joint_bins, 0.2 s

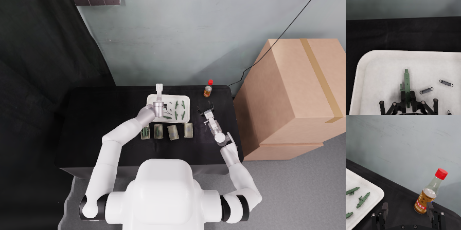R joints 12 35 -26 -80 15 -6 -1, 598 -234 118, 95 30 -10, 32 -88 35, 71. L joints -71 1 103 -36 -120 20 39, 652 56 16, 57 2 -82, 3 -100 0, 9. Camera -4 -22 1184, 45 -1 -90, 1 -100 1

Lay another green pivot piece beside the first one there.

128 128 128 128 128 128 128 255 124 133 127 117 125 128 134 10
